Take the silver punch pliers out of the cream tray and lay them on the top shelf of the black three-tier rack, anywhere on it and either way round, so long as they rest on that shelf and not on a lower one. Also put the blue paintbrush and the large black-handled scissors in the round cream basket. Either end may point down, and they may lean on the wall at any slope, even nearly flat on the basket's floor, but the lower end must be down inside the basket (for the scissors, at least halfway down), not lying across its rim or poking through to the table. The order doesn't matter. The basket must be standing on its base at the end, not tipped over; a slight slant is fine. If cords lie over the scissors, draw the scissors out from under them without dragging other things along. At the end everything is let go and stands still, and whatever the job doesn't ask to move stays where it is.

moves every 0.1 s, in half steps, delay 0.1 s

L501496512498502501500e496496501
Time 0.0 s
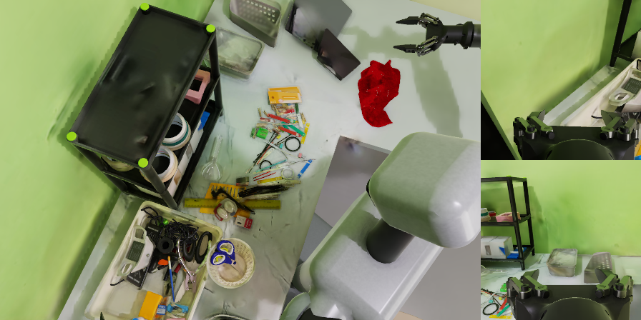C571 R614744432407527524525500597090e692751330 L397780239471557577593498536089e499765168

L504484541496510505500e483482500
L512466581493520507500e464460500
L525456614488530511500e448438502
L544456635483536511500e440418505
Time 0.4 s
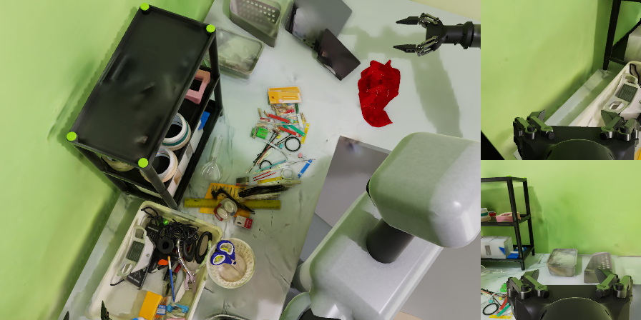C571 R614744432407527524525500597090e692751330 L399774253478560577597504525089e493757169

L563466641481538511500e440400507
L580482634475540510500e442382511
L595504614470538506500e448368516
L602522585466534504500e463356520
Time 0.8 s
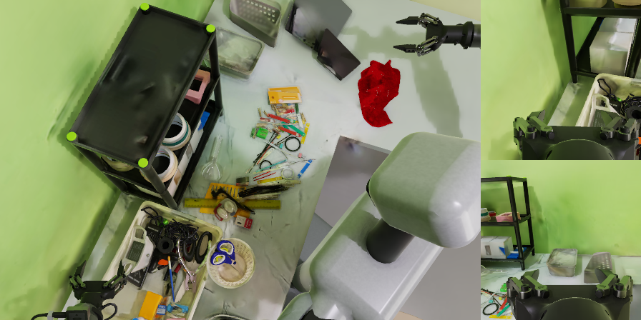C571 R614744432407527524525500597090e692751330 L411769277492569572599511500089e483738170

L605542552462528502500e476350526
L596554509462518497500e498346526
L584558474461510495500e515350529
L570558443461500495500e530358530
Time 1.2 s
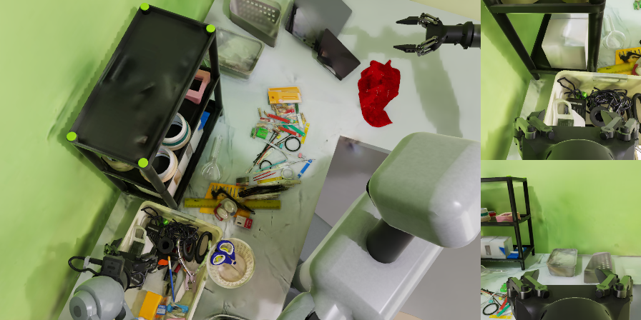C571 R614744432407527524525500597090e692751330 L432778285504587550598507480089e480705176

L556550423465492495500e544372528
L546542411469488494500e551388528
L534530411473484496500e552406527
L526520421480484499500e549426522
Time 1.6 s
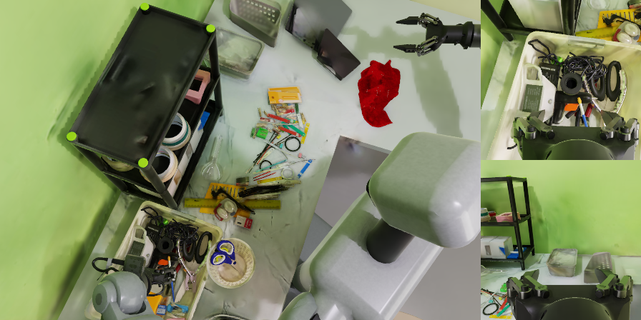C571 R614744432407527524525500597090e692751330 L441786268504595530599500488089e488682182

L520512438484486499500e538448517
L513508462492492498500e524470510
L504504485e509488503
L502502496
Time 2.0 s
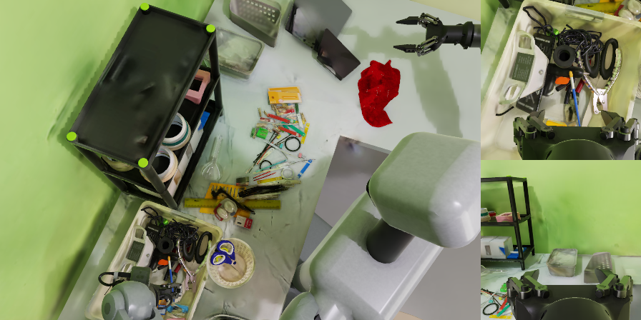C571 R614744432407527524525500597090e692751330 L444787260502597524600499494089e494673185

hold
hold
hold
L506524515490490500460
L509550530481480501460
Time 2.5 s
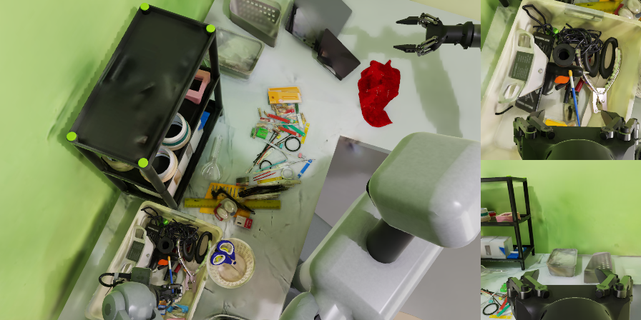C571 R614744432407527524525500597090e692751330 L444788260502597522600499497084e493672186

L516548530484486499460e454478575
L512546525486490497460e463468588
L502544518483490500472
L505544518487490499485
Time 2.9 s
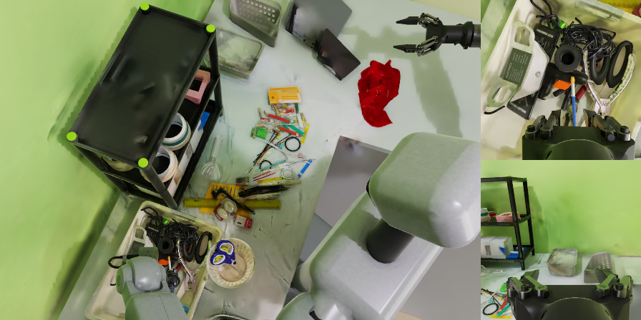C571 R614744432407527524525500597090e692751330 L446799266500600510600499509024e484669201

L501522512493494500500e491476564
L499518503e498474557
L494522499
L499526498
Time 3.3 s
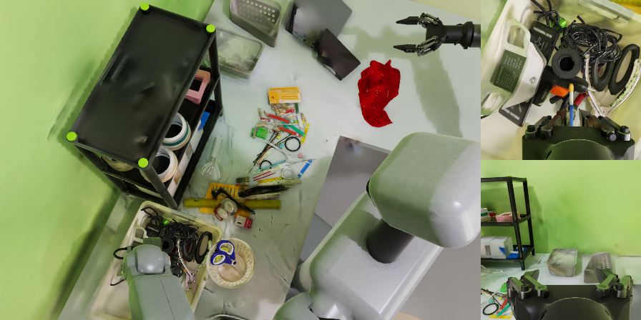C571 R614744432407527524525500597090e692751330 L447803268500600507599499512021e481666212

L498516501e502482549
L499512503e508472562
L495512493
L497518495
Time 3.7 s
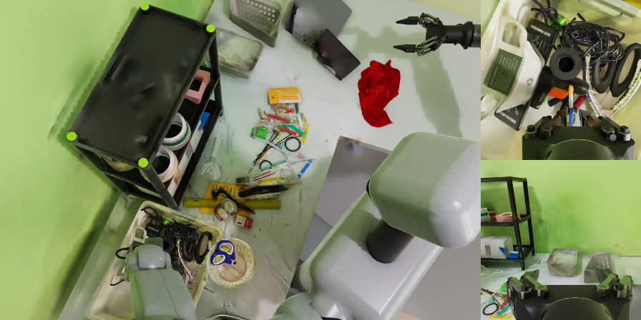C571 R614744432407527524525500597090e692751330 L447806268500600507599499512021e481663221

L497516499e502488552
L498516501e507484563
L497508495
L498504497
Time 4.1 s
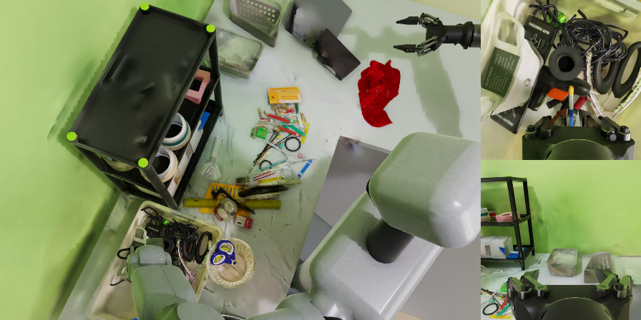C571 R614744432407527524525500597090e692751330 L447809268500600507599499512021e482661228

Le502496513
Le502498513
hold
hold
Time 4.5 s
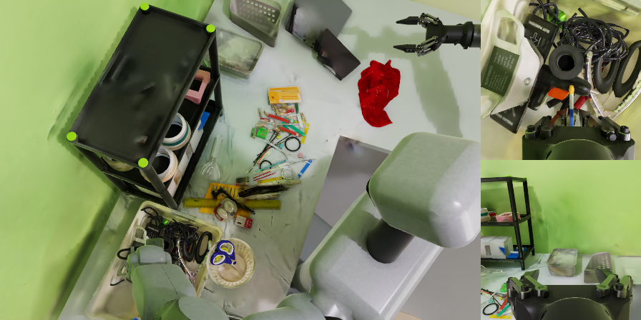C571 R614744432407527524525500597090e692751330 L447809268500600507599499512021e482661230

hold
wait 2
L499500498500498500479
L499500498500498500479
L500500500498500501489
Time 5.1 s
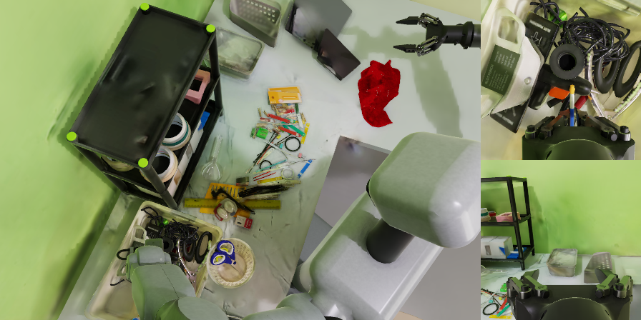C571 R614744432407527524525500597090e692751330 L447809268500600507599499513005e482661230

hold
hold
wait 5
L501488502514500500497
L501476502528500502497
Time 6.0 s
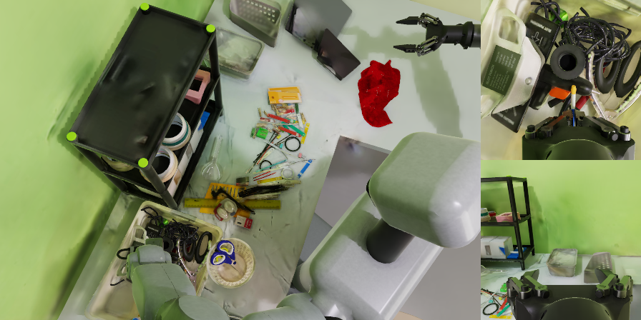C571 R614744432407527524525500597090e692751330 L446809268499600508599500512005e483660229

L498462508528500502497
L499454520526502502497
L504426517524516500497
L517404503522526500496
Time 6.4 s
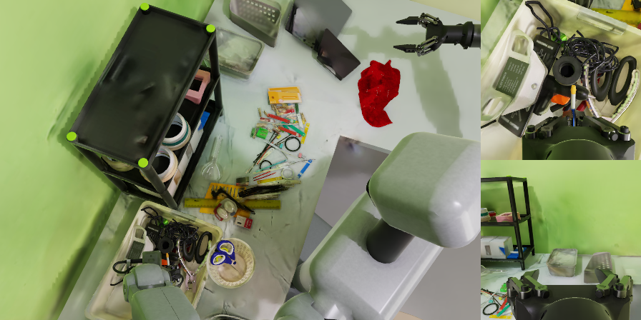C571 R614744432407527524525500597090e692751330 L447800271499596527600498508005e489659215

L521394503522526500497
L530398501523526499496
L546406503522522497496
L558412504523518494497
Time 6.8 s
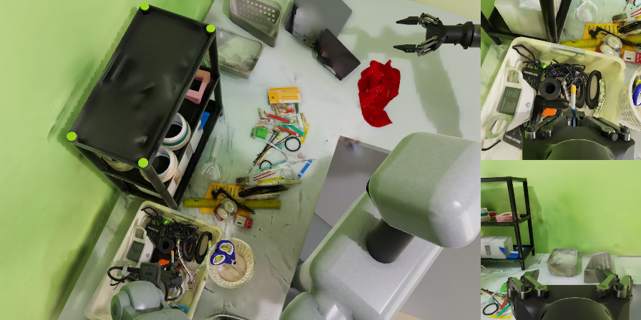C571 R614744432407527524525500597090e692751330 L454778273509590543599496487005e505656200

L571422505520516491496
L574428505520514491496
L583436508519516489496
L589444510518516488496
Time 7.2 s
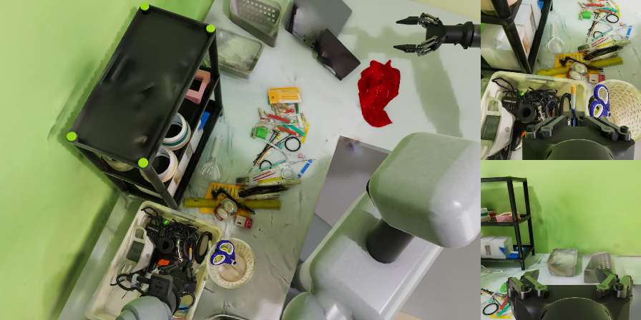C571 R614744432407527524525500597090e692751330 L471763274522581554596492474005e518656191

L583462511512514489496
L573476511508514490496
L564484509506514491496e511514478
L541490506504508495496e506514481
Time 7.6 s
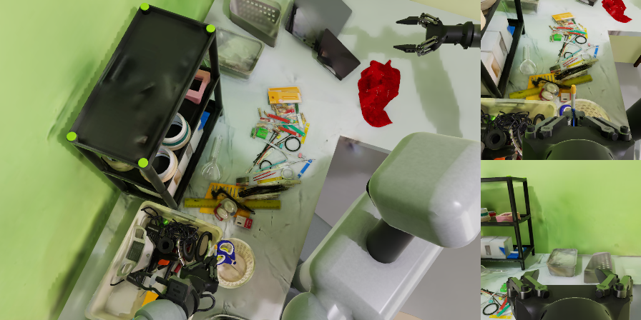C571 R614744432407527524525500597090e692751330 L486757277533575557592486464005e524658185

L535494505504506495496
L535494505503508493496
L535496505501508494496
L528496505502506496496
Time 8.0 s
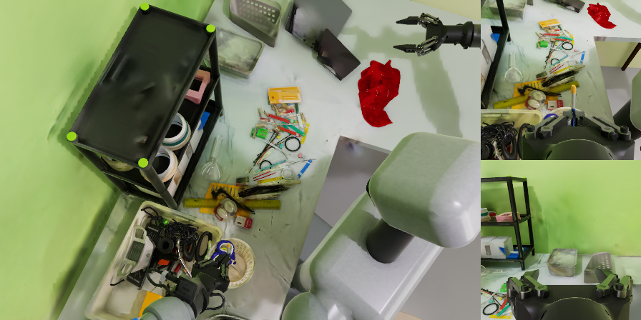C571 R614744432407527524525500597090e692751330 L493756278539573556590484460005e525660183

L524496503
L517496503501504497496
L517498503
L514498503501504497496
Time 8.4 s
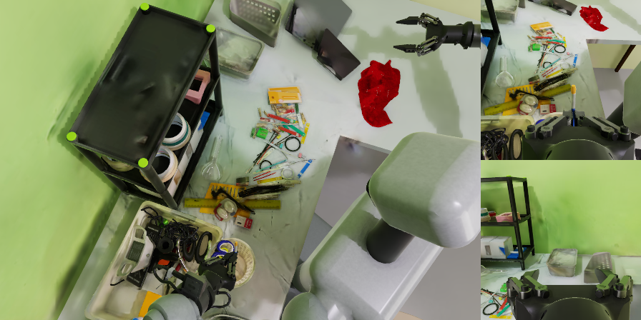C571 R614744432407527524525500597090e692751330 L497755279541572555589482457005e525660183

L516498501
L514498503502502499496
L508500502
hold
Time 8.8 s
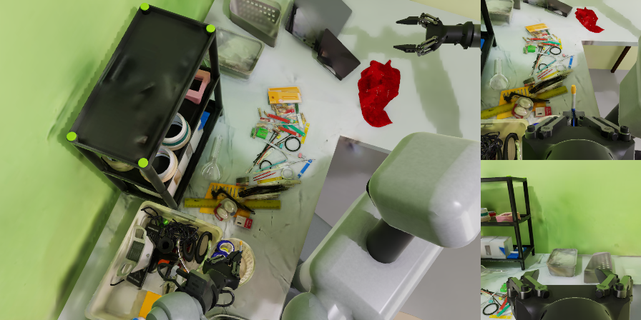C571 R614744432407527524525500597090e692751330 L499755279543571555588481456005e525660183

hold
hold
L500528500
L500558500
L506556498
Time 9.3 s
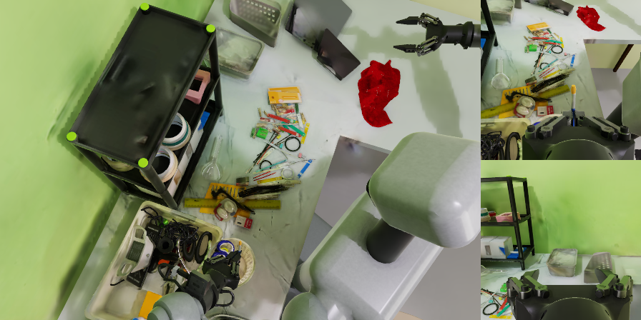C571 R614744432407527524525500597090e692751330 L498761279542572555588483456005e522661183

L506556498
L502566499
L506556498
L506554498
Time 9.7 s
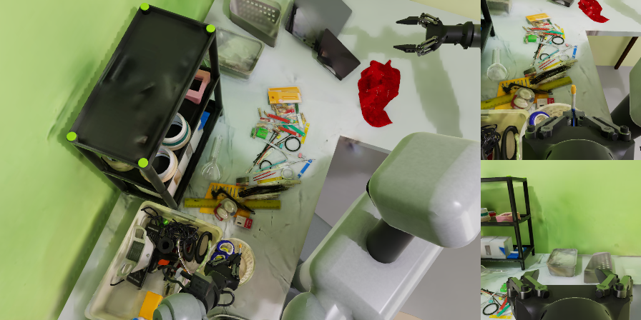C571 R614744432407527524525500597090e692751330 L499773279542572555588482456005e513663184

L504558499
L506554498
L504530499
L503524501
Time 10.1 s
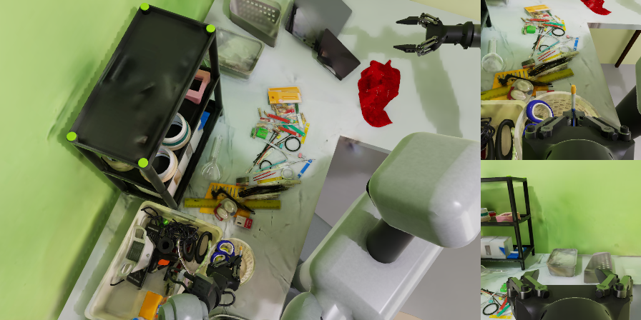C571 R614744432407527524525500597090e692751330 L499782279543572555588481456005e505666184

L502528499
L503528498
L502522499e477518494
L503518501e481518494
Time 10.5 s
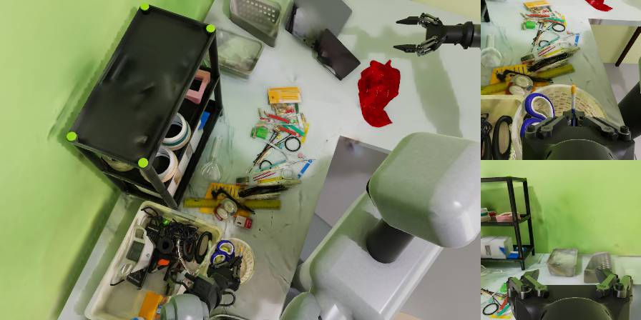C571 R614744432407527524525500597090e692751330 L499787279543572555588482456005e501668184

L500516500
L500516500
L500516500
L499516498
